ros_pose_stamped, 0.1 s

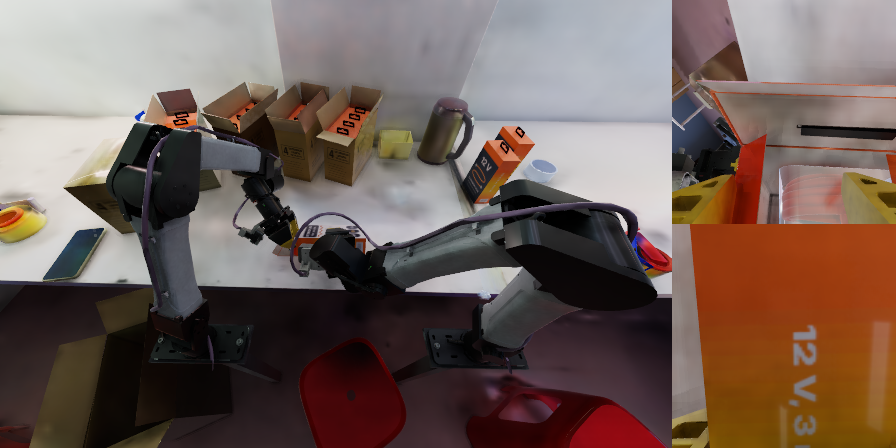R 233 20 67, 79 29 -53, 56 1 83, 49. L 238 124 71, -51 -54 -67, 79 2 -61, 53. Camera -105 5 579, 62 1 -78, 2 -100 0
right_pose: {position: {x: 0.2329, y: 0.0195, z: 0.0668}, orientation: {x: 0.566, y: 0.668, z: 0.420, w: 0.238}}
right_gripper: {position: 0.0487}
left_pose: {position: {x: 0.2384, y: 0.1236, z: 0.0714}, orientation: {x: -0.572, y: -0.712, z: 0.406, w: 0.030}}
left_gripper: {position: 0.0528}

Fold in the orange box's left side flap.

right_pose: {position: {x: 0.2310, y: 0.0192, z: 0.0650}, orientation: {x: 0.565, y: 0.674, z: 0.416, w: 0.234}}
right_gripper: {position: 0.0041}
left_pose: {position: {x: 0.2529, y: 0.1199, z: 0.0617}, orientation: {x: -0.589, y: -0.713, z: 0.380, w: 0.012}}
left_gripper: {position: 0.0521}
